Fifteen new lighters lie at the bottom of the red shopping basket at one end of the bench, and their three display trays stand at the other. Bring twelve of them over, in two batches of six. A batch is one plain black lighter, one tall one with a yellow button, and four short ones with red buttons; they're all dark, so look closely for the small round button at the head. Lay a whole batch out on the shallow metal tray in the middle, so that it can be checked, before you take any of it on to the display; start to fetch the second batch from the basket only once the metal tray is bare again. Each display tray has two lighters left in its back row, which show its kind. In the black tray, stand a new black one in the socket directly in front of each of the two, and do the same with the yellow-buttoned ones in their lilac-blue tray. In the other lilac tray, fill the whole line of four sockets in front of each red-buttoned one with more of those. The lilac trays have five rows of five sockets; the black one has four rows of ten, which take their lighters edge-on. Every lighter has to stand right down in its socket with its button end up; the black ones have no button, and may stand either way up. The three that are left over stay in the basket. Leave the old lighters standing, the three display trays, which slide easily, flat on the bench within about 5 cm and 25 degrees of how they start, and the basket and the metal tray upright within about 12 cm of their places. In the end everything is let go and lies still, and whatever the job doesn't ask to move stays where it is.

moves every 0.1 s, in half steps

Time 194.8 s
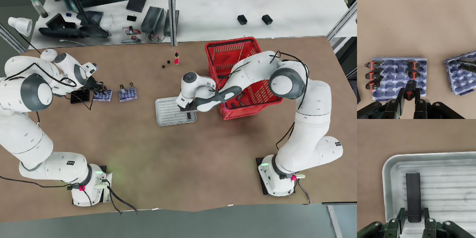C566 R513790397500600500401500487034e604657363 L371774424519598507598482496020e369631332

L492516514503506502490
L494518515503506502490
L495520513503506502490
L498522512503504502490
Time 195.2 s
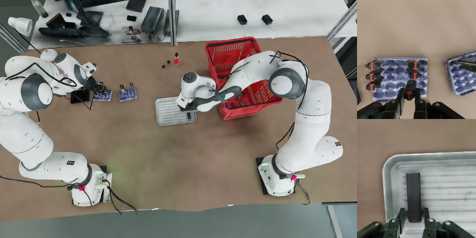C566 R513790397500600500401500487034e604657363 L371775424519598507598482496020e369631332

L498520512503504502490
L497516514505504503490
L495514513505504503490
L495514513505504503490
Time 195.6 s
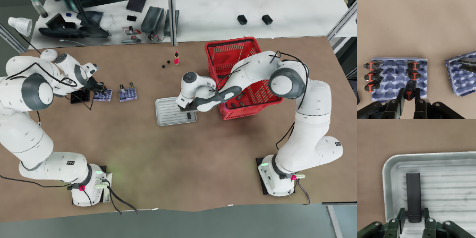C566 R513791397500600500401500487034e604657363 L371775424519598507598482496020e369632333

L495514513503504502490
L497514510
L496514507
L498512503
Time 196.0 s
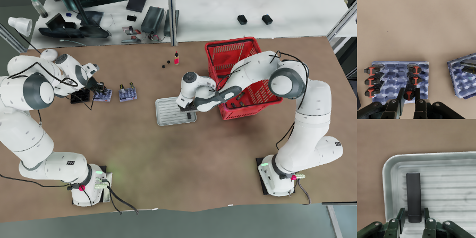C566 R513791397500600500401500487034e604657363 L370777425518598508598482494020e369633334

L499504502
L501496503
L500494500
L500494500
L500494500
L500494500
L499496497
L499496497
L500496496
L500496496
